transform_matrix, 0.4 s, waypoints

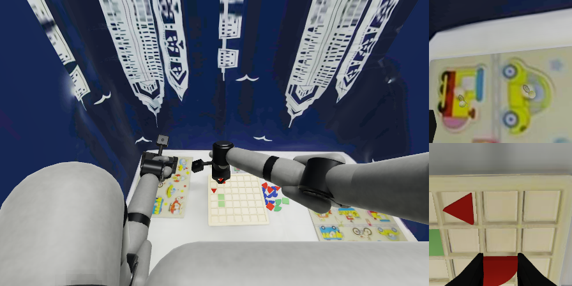R 508 37 41, -1 1 -100, 100 1 -1, 22. L 581 285 69, 71 16 -69, -2 -97 -24, 89. Base. Camera 65 61 703, 70 0 -71, 0 -100 0
right matrix: -0.014 1.000 -0.006 0.508 1.000 0.014 0.005 0.037 0.005 -0.006 -1.000 0.041; gripper: 0.022
left matrix: 0.704 -0.017 0.710 0.581 -0.183 -0.971 0.157 0.285 0.687 -0.240 -0.686 0.069; gripper: 0.089
base: 0.000 0.000 0.000

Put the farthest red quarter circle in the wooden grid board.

right matrix: -0.014 1.000 -0.006 0.506 1.000 0.014 0.005 0.043 0.005 -0.006 -1.000 0.021; gripper: 0.018
left matrix: 0.703 -0.017 0.711 0.581 -0.183 -0.970 0.157 0.286 0.688 -0.241 -0.685 0.070
base: -0.001 0.000 0.001
